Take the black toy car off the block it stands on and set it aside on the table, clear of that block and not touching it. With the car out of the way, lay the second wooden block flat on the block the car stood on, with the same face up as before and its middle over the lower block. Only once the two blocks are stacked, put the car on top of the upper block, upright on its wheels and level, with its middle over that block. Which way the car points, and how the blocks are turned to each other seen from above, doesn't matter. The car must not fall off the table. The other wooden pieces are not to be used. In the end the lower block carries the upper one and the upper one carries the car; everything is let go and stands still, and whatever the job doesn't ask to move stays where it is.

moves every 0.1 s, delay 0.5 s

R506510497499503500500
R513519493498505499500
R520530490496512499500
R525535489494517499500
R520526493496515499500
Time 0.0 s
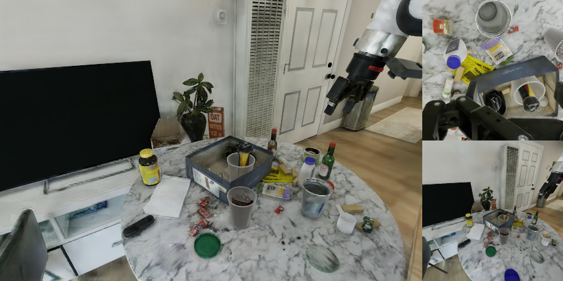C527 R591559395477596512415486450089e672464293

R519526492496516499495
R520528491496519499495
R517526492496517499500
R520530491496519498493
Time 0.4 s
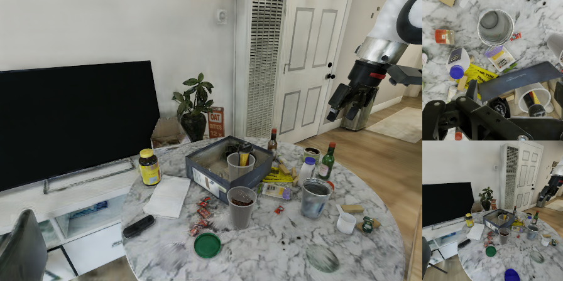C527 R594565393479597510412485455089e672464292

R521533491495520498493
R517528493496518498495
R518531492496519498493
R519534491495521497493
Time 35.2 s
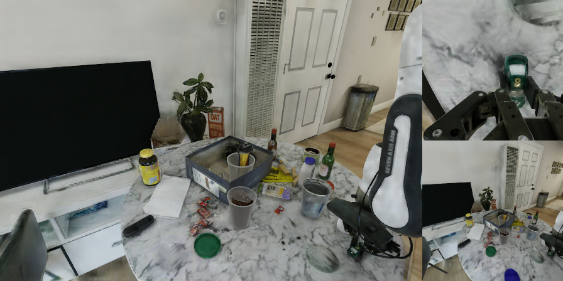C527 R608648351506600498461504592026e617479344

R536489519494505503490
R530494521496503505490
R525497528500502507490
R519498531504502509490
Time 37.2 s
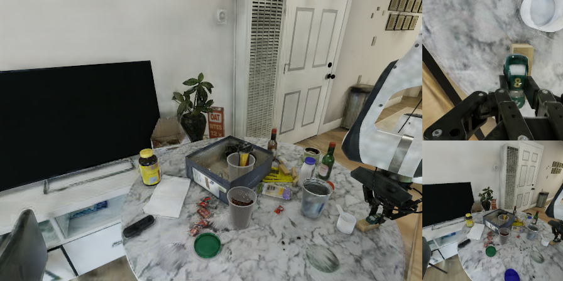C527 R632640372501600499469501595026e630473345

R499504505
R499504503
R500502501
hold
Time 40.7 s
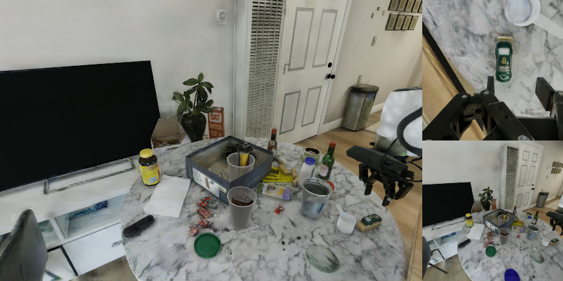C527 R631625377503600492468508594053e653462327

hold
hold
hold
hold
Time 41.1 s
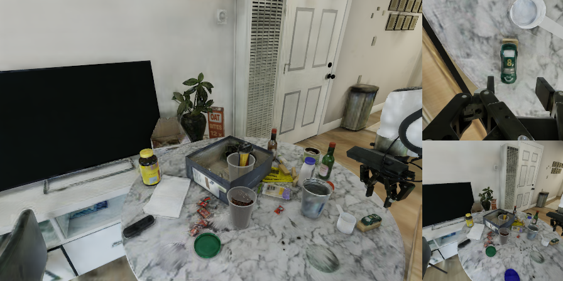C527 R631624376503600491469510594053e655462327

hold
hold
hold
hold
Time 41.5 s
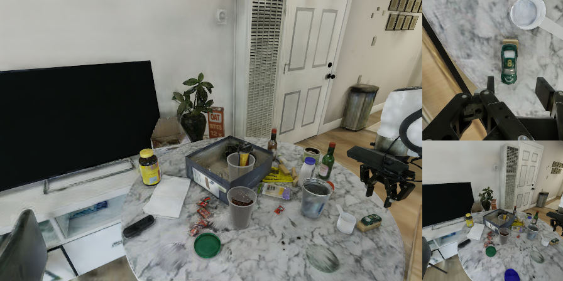C527 R630624375503600491469510594053e655462327

hold
hold
hold
hold
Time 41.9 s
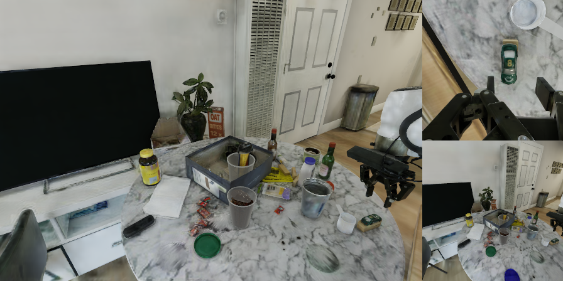C527 R630624375503600491469510594053e655462327

hold
hold
hold
hold
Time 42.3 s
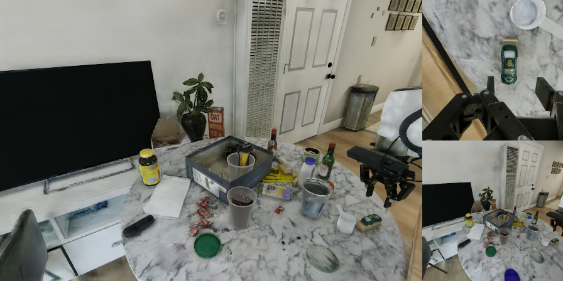C527 R630624375503600491469510594053e655462327

done
